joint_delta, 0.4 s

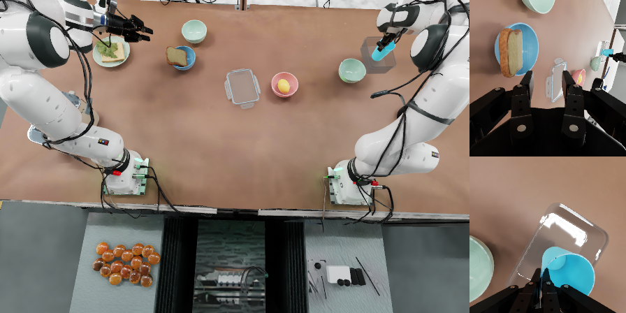R joints -9 26 -6 -108 -4 140 -46, 635 -699 118, 7 -11 -99, 58 -81 13, 5. L joints -12 7 21 -129 -69 117 37, 556 430 232, 22 -78 -59, 16 -56 81, 39. Camera -260 12 1116, 28 0 -96, 4 -100 1

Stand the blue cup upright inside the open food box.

R496539501515506523502495 L500500500500500500500499
